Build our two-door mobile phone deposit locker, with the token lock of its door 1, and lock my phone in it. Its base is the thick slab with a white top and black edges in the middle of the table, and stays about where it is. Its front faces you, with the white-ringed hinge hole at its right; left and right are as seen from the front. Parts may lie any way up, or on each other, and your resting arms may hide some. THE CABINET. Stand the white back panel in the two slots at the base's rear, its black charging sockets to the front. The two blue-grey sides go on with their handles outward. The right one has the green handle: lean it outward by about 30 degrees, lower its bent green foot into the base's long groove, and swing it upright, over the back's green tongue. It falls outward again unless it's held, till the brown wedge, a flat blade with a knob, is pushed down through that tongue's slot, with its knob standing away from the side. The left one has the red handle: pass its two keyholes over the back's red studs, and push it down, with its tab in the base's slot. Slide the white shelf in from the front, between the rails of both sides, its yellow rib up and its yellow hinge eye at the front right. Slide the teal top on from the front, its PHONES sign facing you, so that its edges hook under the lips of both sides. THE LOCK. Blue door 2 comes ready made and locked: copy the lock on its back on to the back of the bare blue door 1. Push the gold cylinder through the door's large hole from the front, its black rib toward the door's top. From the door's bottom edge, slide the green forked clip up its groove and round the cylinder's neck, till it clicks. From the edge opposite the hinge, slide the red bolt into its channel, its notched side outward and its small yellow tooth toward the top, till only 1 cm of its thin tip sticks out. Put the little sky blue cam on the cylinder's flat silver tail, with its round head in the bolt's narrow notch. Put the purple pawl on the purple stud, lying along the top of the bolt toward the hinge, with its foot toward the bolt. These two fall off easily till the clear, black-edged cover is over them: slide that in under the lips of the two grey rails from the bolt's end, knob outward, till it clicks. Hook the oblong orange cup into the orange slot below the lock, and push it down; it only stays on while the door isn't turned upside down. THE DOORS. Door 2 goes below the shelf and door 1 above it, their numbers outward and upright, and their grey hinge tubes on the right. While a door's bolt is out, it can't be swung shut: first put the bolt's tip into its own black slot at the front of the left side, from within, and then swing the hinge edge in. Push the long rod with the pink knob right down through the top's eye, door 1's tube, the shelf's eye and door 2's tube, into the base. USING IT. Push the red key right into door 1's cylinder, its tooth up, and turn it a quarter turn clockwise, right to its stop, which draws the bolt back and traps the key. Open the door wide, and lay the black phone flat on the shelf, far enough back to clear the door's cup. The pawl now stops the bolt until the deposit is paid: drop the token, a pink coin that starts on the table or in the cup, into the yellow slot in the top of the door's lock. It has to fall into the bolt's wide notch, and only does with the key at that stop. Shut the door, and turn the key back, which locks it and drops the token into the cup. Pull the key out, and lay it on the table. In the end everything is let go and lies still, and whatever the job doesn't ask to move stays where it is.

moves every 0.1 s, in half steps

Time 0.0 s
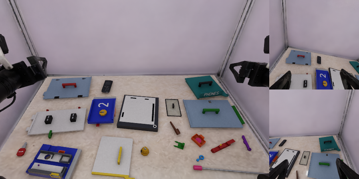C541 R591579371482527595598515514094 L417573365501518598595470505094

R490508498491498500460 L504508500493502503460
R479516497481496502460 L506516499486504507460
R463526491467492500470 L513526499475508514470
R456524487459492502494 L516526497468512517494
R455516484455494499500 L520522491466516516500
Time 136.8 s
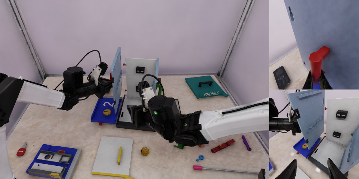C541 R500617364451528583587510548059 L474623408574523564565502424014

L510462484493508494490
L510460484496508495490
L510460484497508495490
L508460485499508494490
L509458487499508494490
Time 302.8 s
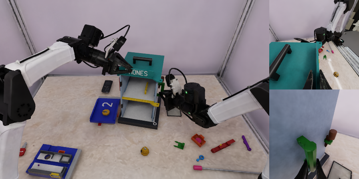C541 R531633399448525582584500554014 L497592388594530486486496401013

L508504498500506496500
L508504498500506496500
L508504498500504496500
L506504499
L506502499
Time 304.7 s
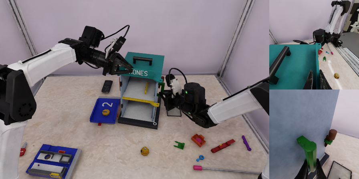C541 R531633399448525582584500554014 L497592389595526483483497401014

L479498499499498503505
L461492501
L444480498
L425472500
L412464506
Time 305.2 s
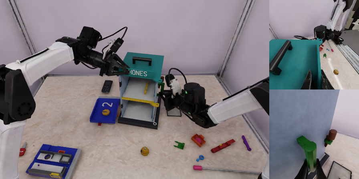C541 R531633399448525582584499554014 L492594390594530486486496401018

L409454503
L420454498497506493500
L437466492494508492500
R501502493498498501490 L448470487491508491500
R499502489498496501490 L457472478489510490500
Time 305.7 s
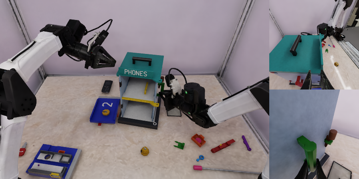C541 R531633399448525582584499554013 L479589394594534490489500401018

R499502485 L470468470488512488500
R499502478498492501490 L483468468489512485500
R499502474500492500490 L489474468487510486500
R502502475498492501490 L493474470486510484500
R499502470497490499490 L494472474488508484500
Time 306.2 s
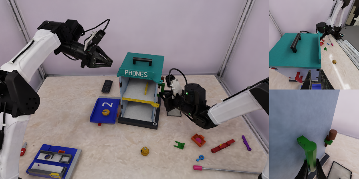C541 R531633399447524582584499554013 L477588393593535488488499401018

R497502466497488499490 L495472476490508483500
R497502466497488499490 L495470480490508483500
R495502469497488499490 L497470479490508483500
R492502473497488499490 L500468480492508482500
R492502477497488499490 L504474485494506483500
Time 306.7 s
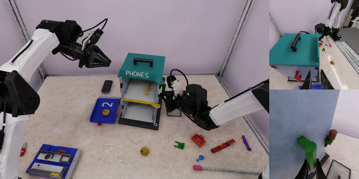C541 R532633398447524582584499554013 L476587391593533486486497401018

R493502481497488499490 L506480489496506486500
R493502481497488499490 L503486492498504490500
R492500482497488499490 L502480495501502493500
R492502482497488499490 L501486497
R492502482497488499490 L501490497
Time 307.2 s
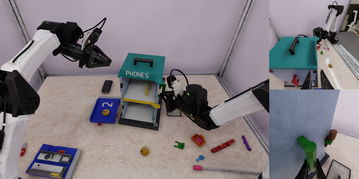C541 R532633397447524582584499555013 L476586390595527483484494401018

R492502482497488499490 L500492500
R492500482497488499490 L500494500
R492500484497490499490 L500494500
R491502486497490499490 L500494500
R489502490498492501490 L500494500
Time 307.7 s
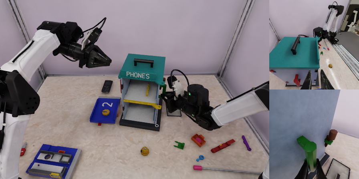C541 R532633396446525580583498556013 L477586390595527483484494401018

R488502493498494501490 L500496500
R488500493 L499496498
R489500492
R490502493
R490500493
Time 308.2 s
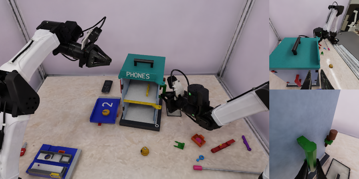C541 R532633396446525580583498556013 L477585390595527484484496401018

R490502493
R490502493
R490500493 L501506502
R490500493 L501508502
R490502493 L501508502
R491500495 L501508502
R491500495 L501508502
R491500495 L501508502
R491502495 L501508502
R491500495 L501506502
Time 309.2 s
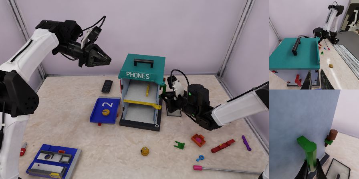C541 R532633396446525580582498557014 L476585390595527484484496401018

R492500497 L500504500
R492500497
R494502496
R494500496
R494500496
R495500498
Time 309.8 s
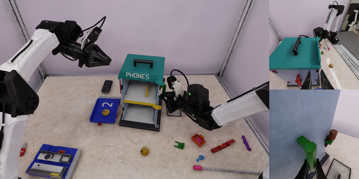C541 R532633396445525579582498558014 L476585390595528484485496401018

hold
hold
hold
hold
R502500504501502502519
